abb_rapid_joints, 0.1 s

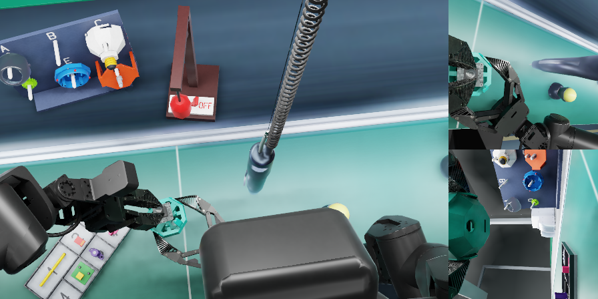R joints -24 -15 104 -60 162 52 38, 259 164 159, 60 80 8, -80 60 0, 78. L joints 10 82 -16 -139 38 37 -36, 254 163 217, 1 -59 -80, -98 -17 11, 13. Camera 69 50 1217, 29 -3 -96, -11 -99 0
T_ROB_R: MoveAbsJ [-24.4,-14.6,104.4,-60.3,161.8,51.5,38.1], vmax, fine, tool0;
T_ROB_R: g_MoveTo 78.3;
T_ROB_L: MoveAbsJ [9.7,82.0,-16.1,-139.4,37.7,37.0,-35.5], vmax, fine, tool0;
T_ROB_L: g_MoveTo 13.2;

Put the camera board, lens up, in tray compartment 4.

T_ROB_R: g_MoveTo 65.3;
T_ROB_L: MoveAbsJ [10.8,85.3,-13.6,-140.4,41.3,36.0,-34.2], vmax, fine, tool0;
T_ROB_L: g_MoveTo 4.4;
